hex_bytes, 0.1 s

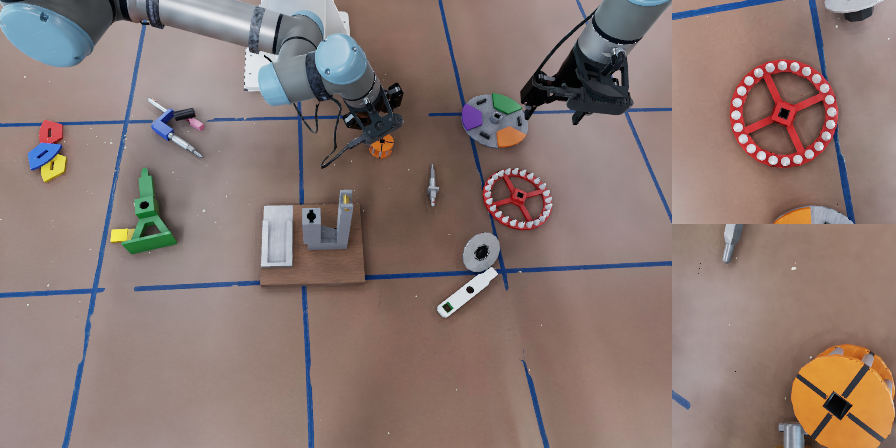R 138 779 641, 37 87 33, -83 47 -31, 38. L 438 639 537, 3 100 2, -99 2 13, 88. Camera 804, 4 90 43, 100 -4 0

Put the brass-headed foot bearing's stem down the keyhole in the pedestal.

80480C8168008008008F9800800800800800800020
